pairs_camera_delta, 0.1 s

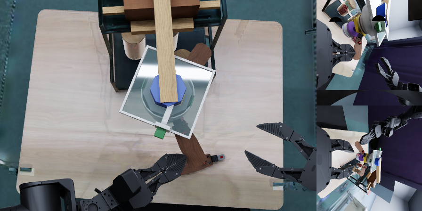R 213 77 859, -75 -37 54, 43 -90 -3, 56. L 51 129 924, 74 -39 55, 55 82 -16, 0. Camera 1206, 0 -20 -98

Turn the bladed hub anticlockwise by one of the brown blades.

R: position x=+0 y=+0 z=+0 grip=+1 | L: position x=+5 y=-2 z=-2 rotation rx=+0.0 ry=+0.3 rz=-0.5
